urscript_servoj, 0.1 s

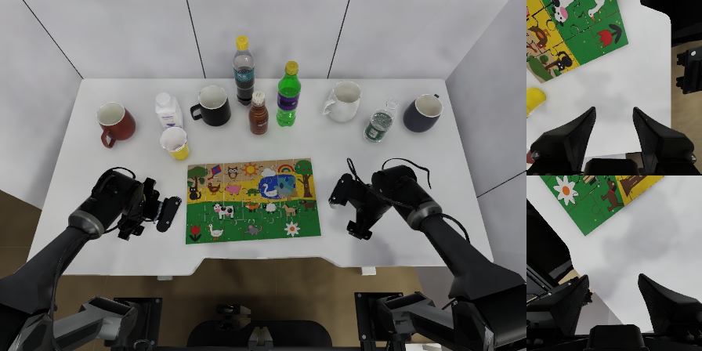R joints 14 80 -48 -1 63 -45, 214 -252 83, -2 0 -100, 87 -49 -2, 80. L joints -18 77 -47 12 61 86, 227 275 86, 8 14 -99, -94 33 -3, 59. Camera 0 -8 850, 39 -1 -92, -1 -100 0
servoj([0.2427, 1.3930, -0.8339, -0.0148, 1.0942, -0.7920]) # right
rq_move(51) # right
servoj([-0.3076, 1.3446, -0.8206, 0.2124, 1.0638, 1.4964]) # left
rq_move(104) # left

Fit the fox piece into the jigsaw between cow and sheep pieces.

rq_move(53) # right
servoj([-0.2671, 1.3405, -0.8035, 0.2220, 1.0566, 1.4700]) # left
rq_move(105) # left
